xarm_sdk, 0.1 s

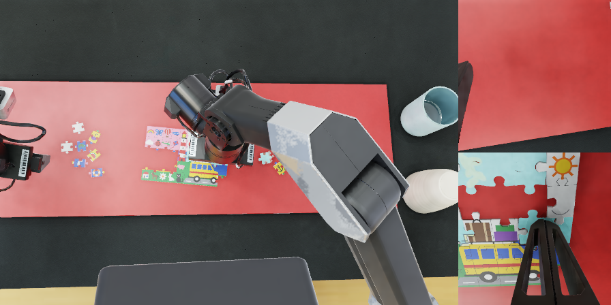R 305 -62 19, 0 -1 -100, -14 -99 1, 1. L 308 272 82, 27 -6 -96, -21 -98 1, 95. Camera 150 -3 852, 19 -9 -98, -4 -100 8
right.set_servo_cartesian([304.9, -62.3, 19.4, 179.5, 0.1, -7.9])
right.set_gripper_position(12)
left.set_servo_cartesian([308.0, 271.6, 82.3, 179.5, -15.8, -11.8])
left.set_gripper_position(850)

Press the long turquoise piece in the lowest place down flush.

right.set_servo_cartesian([307.1, -61.9, 25.3, 180.3, -0.5, -7.9])
right.set_gripper_position(7)
left.set_servo_cartesian([307.9, 271.7, 82.2, 179.5, -15.9, -11.7])
